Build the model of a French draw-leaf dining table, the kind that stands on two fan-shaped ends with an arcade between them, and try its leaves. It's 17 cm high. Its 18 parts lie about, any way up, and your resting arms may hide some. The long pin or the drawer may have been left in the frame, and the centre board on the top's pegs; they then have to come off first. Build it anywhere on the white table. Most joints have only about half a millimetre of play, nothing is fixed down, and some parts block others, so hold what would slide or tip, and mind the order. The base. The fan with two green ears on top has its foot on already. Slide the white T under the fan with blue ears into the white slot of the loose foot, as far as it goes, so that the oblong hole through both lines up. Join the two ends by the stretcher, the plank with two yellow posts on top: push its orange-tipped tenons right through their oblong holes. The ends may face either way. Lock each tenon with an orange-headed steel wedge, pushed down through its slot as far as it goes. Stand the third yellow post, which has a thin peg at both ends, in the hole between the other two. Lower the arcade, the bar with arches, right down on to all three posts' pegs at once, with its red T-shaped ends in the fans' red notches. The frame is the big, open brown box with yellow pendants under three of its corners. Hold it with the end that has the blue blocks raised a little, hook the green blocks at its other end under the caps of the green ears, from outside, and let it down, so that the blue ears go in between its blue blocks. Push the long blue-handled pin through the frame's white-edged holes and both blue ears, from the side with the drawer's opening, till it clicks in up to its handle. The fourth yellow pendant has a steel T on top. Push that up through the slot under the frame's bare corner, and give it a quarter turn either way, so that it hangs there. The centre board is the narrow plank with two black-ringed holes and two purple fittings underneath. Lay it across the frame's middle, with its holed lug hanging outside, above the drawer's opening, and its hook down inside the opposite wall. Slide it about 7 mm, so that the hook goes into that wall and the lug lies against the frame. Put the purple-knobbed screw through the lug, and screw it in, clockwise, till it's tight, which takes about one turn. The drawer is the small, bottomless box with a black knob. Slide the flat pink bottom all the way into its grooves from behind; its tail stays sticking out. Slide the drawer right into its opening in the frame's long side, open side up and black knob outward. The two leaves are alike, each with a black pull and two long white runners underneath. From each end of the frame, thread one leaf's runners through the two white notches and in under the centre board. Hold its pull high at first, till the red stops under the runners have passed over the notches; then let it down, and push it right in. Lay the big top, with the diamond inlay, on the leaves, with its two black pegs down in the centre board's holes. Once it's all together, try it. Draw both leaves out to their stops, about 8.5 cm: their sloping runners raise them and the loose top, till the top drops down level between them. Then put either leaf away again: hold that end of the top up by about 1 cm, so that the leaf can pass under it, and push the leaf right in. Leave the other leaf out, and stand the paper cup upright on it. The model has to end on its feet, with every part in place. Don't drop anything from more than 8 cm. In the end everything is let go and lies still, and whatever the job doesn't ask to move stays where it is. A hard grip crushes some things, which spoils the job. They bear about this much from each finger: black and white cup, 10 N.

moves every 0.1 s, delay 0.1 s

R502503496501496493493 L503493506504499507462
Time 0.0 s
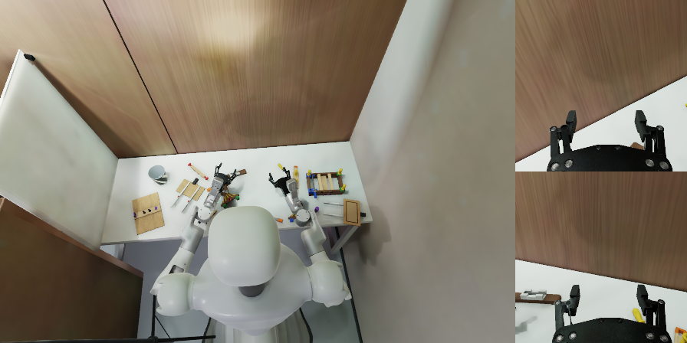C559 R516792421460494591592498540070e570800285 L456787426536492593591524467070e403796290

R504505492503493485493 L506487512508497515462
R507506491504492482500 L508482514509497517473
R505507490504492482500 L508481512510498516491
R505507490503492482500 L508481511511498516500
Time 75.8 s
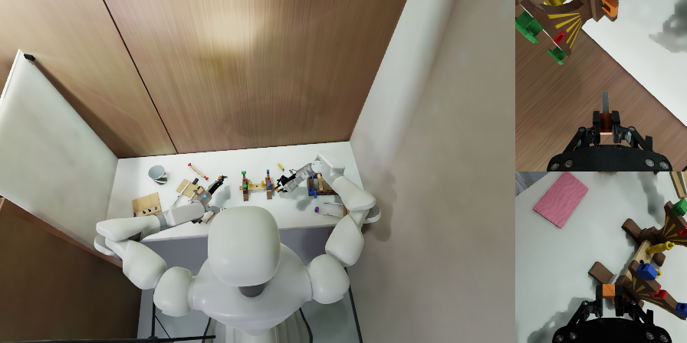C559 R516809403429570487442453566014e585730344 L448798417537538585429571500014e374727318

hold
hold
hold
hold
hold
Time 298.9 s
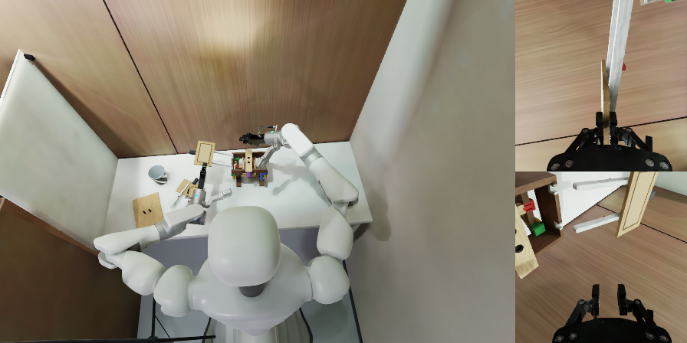C559 R475756441419549532445417488022e566720351 L431770420505500600479598501007e369740310

L493517503499495496494
L496513502499496496494
L498508502500498498494
L500507501
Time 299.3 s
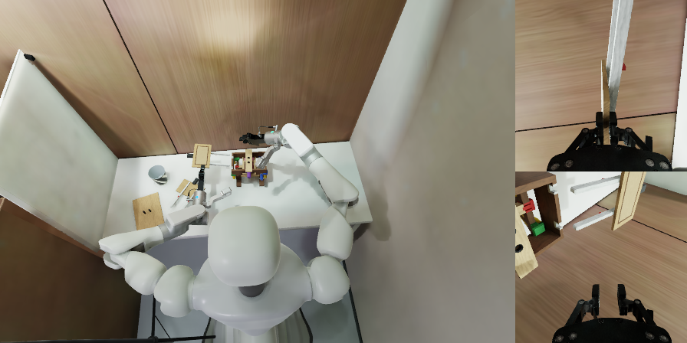C559 R475756442419549532445417488022e567720351 L428776421498500600486599499007e371745311

L501507500
L502508500
L502507501500500499494e502510499
L502507501e502510499
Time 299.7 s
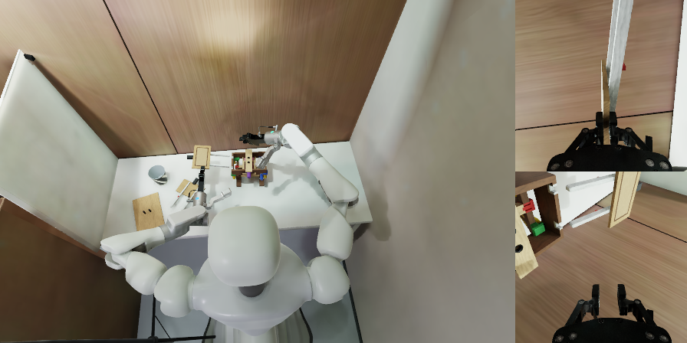C559 R475756441419549532446417488022e567720351 L427779421497500600486599500007e371747311

L502508500
L503504500
L503501500
L502499500
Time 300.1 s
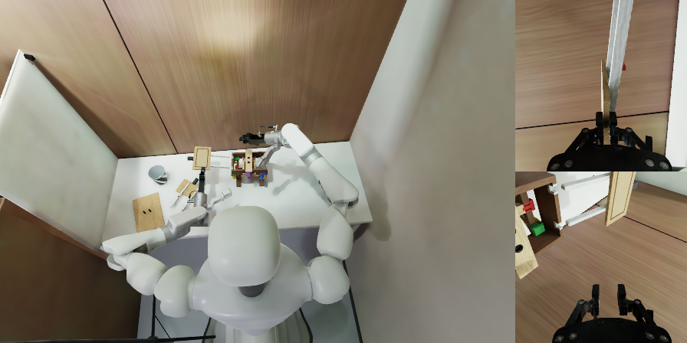C559 R475756441419549532446417488022e567720351 L427782421496500600486599499007e372749311

L502499500
L502499500
L502499500
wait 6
L501501500
L503501500
L503501500
L502501500
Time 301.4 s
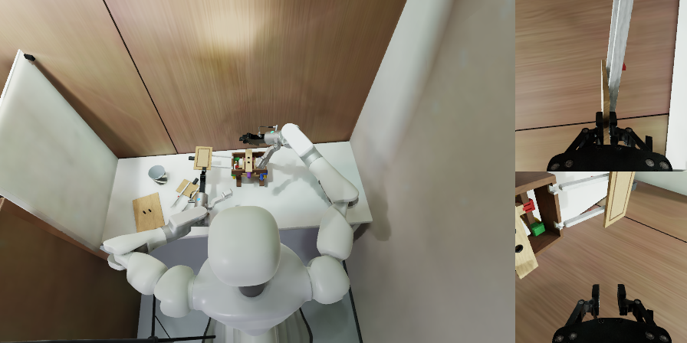C559 R475756441419549532446417488022e567720351 L428782421497500600487599500007e372750311

L502501500
L504502500
L504502500
L504502500
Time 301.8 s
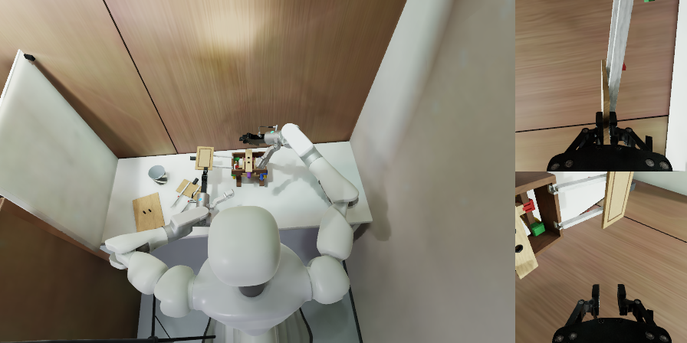C559 R475756441419549532446417488022e567720351 L430782421497500600487599500007e373750312

L504502500
L504502501
L503502501
L503502500
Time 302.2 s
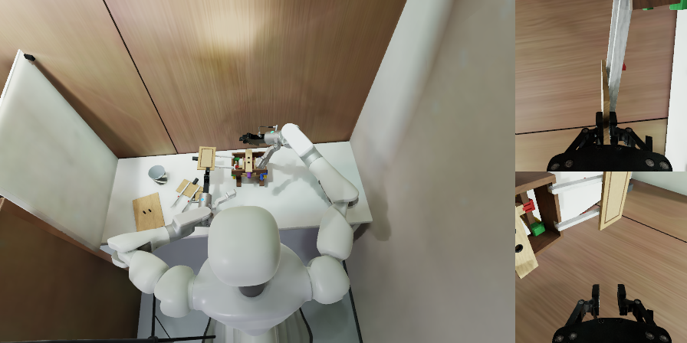C559 R475756441419549532446417488022e567720351 L433782421498500600487599500007e374751313

L501502500
hold
L498501501
L498501500
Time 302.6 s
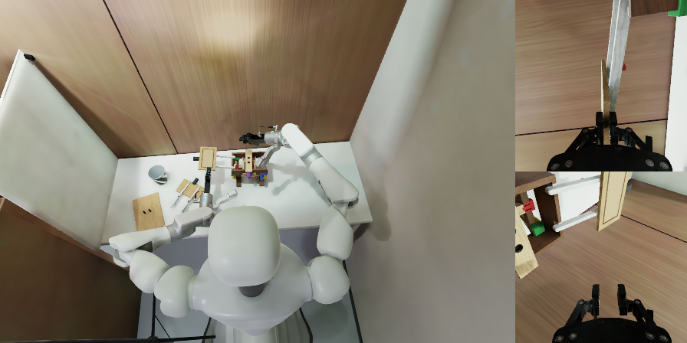C559 R475756441419549532446417488022e567720351 L434783421497500600487599500007e375752314

L498501500
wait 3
L506501500
L512502500
L518502500
L517502500
L518502499
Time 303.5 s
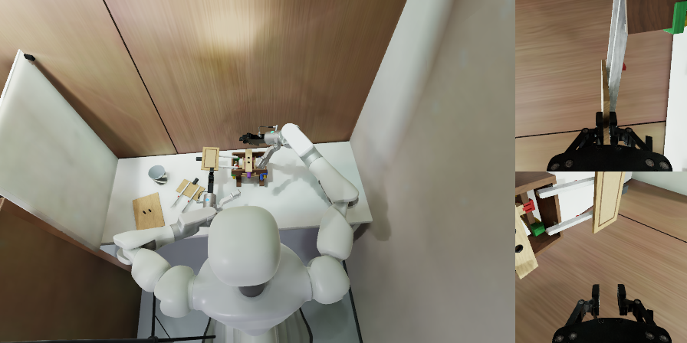C559 R475756441419549532446417488022e567720351 L438783421497500600486599500007e377753317

L517502499
L515502500
L511502500
L510502500
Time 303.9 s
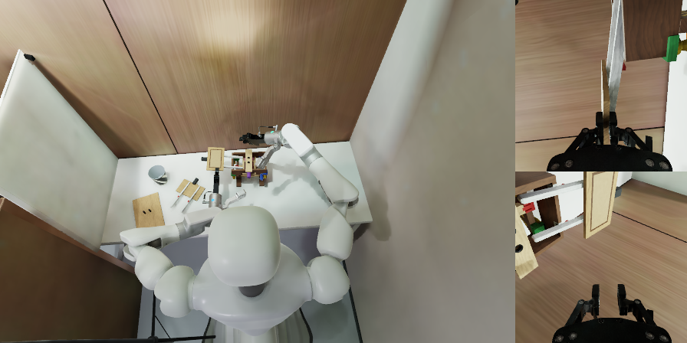C559 R475756441419549532446417488022e567720351 L444784421497500600486599500007e381756320

L510502499
L509502499
L508502500
L507501500
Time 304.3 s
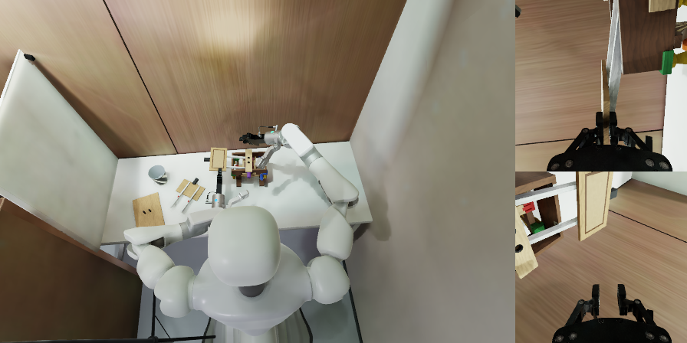C559 R475756441419549532446417488022e567720351 L447785421497500600486599500007e383757322

L507501500
L507501500e504507500
L506501500e503507499
L503502499
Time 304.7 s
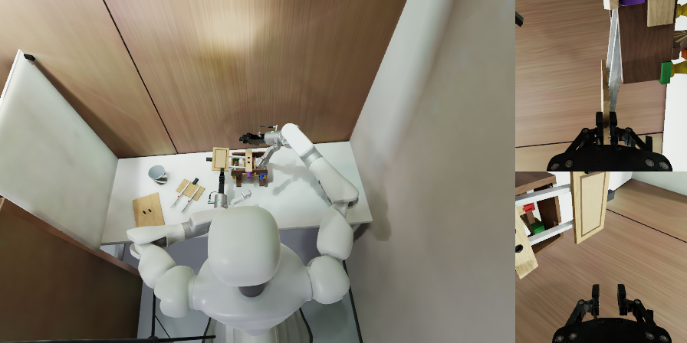C559 R475756441419549532446417488022e567720351 L450785422497500600486599500007e385759323

hold
hold
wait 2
L502502500500500496494
L502505500500500493494
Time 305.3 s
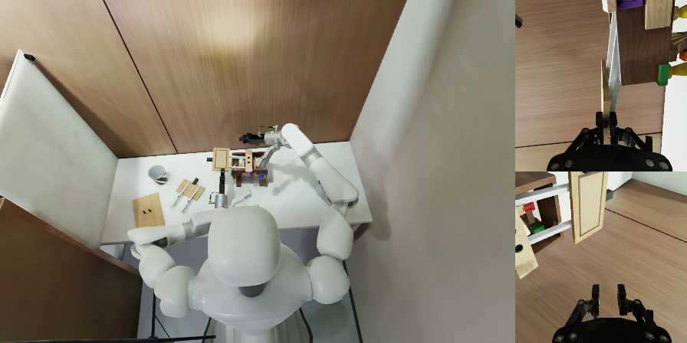C559 R475756441419549532446417488022e567720351 L450786421497500600487599500007e385760322

L501508500500500492494
L501508501499500492494
L509506500499500495494
L517503500
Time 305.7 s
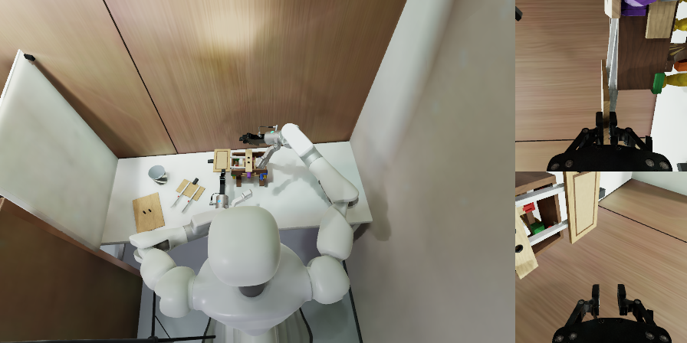C559 R475756441419549532446417488022e567720351 L451788422497500600498600500007e387765320

L522502500
L521502500
L521502500
L520502500
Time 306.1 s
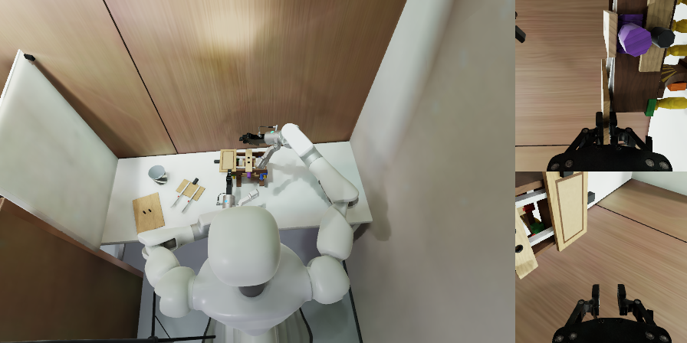C559 R475756441419549532446417488022e567720351 L459789422497500600499600500007e392768323

L513501499
L510501499
L510502500
L511501500e508508499
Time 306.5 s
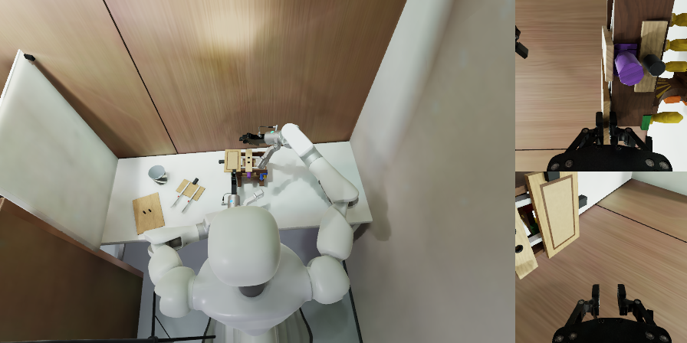C559 R475756441419549532446417488022e567720351 L465789422497500600499600500007e397769325

L508501500e507507498
L505502499
L504501500
L505501500500500499494
